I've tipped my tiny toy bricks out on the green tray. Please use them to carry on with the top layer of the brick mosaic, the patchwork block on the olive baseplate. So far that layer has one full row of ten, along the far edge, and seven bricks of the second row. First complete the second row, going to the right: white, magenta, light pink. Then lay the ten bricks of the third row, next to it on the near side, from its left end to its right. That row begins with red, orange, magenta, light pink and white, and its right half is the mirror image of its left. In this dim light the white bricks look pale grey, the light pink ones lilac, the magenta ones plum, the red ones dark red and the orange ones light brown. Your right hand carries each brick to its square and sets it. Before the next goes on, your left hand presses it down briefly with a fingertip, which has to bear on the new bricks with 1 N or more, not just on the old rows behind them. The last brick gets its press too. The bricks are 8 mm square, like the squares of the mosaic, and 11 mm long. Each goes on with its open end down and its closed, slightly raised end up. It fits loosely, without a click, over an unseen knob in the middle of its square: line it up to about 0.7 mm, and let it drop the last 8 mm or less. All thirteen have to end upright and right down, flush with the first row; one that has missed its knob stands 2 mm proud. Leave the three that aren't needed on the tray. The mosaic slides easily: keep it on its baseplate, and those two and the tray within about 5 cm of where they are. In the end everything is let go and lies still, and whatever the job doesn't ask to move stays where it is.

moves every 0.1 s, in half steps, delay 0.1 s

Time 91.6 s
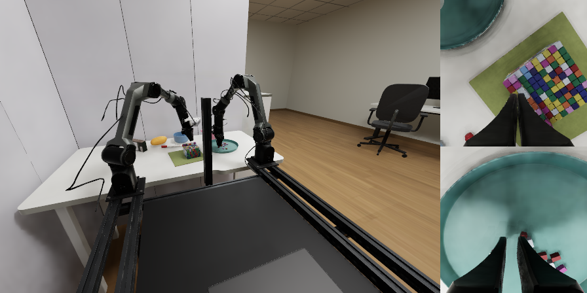C523 R502605496502600500471501596011 L461589481526597499487503401000

R501498492497644501500 L508498501
R501498492497646501500 L508500501
R501500492497646501500 L508500503
R503498492497646501500 L504500501
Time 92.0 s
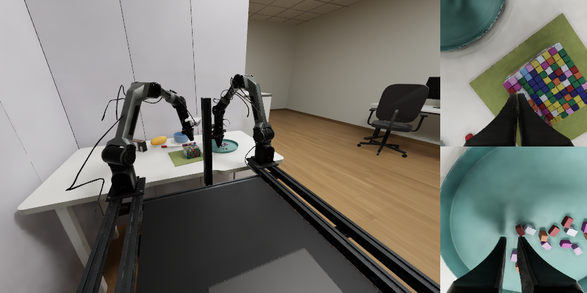C523 R501605497502600499558500582011 L462588481526597499487503401000

R503498492497646501500
R501500490497646501500
R501498490497598501500
R501498492497552501500
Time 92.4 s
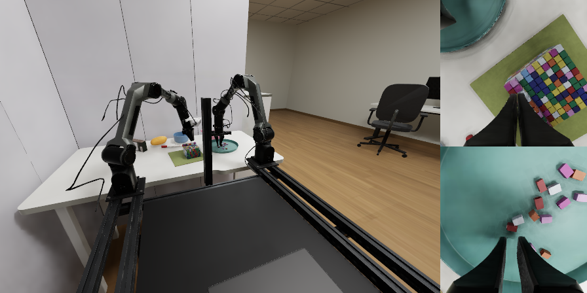C523 R501605497501600499599499515011 L462589481526597500487503401000

R501498492497516501500
R501498492498506499500
R501500492
R501498492
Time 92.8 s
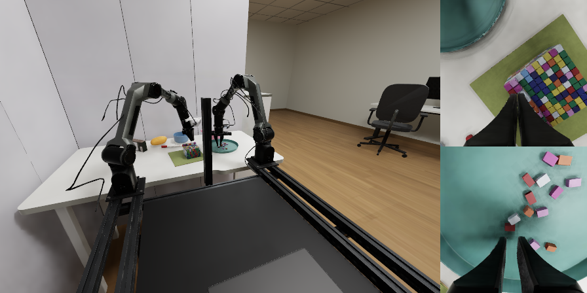C523 R501605497501600499600499501011 L462589481526597499487503401000

R501498492
R501500492
R500498494
R499498496
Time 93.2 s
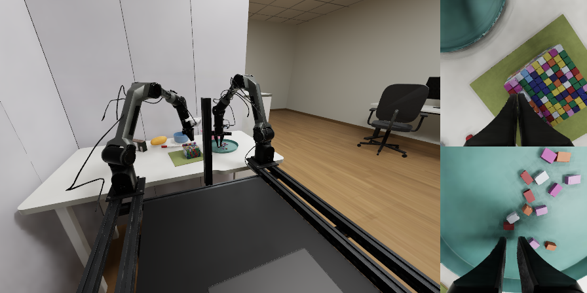C523 R502606497501600499600499500011 L462589481526597499487503401000

hold
hold
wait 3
R499500504500498500511 L515502501
R498502506500498500511 L525506500
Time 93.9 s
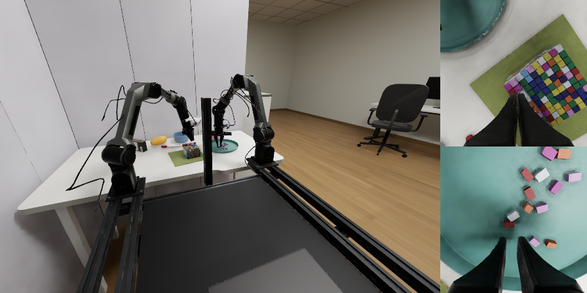C523 R501605496501600498600499500014 L462589481526597500487503401000

R497502508500498500505 L532508501
R495502509 L523508500
R493504513 L514508503
R492506516499496502500 L505506504
